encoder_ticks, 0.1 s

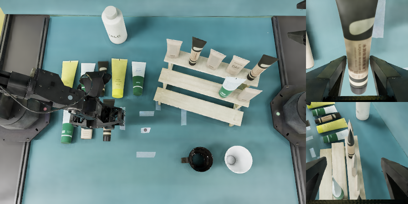R joints -24 -54 27 0 58 0, 90 -254 404, 33 80 -50, 92 -39 0, 62. L joints -8 -4 42 -6 43 -91, -49 166 60, -8 -14 -99, 0 -99 14, 27. Camera -173 -2 778, 27 3 -96, 2 -100 -3
1776,1428,2353,2050,2706,2050,62,1962,2006,2526,1979,2538,1008,27

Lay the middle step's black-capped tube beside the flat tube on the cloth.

1776,1428,2353,2050,2706,2050,62,1979,2040,2561,1926,2502,1049,12
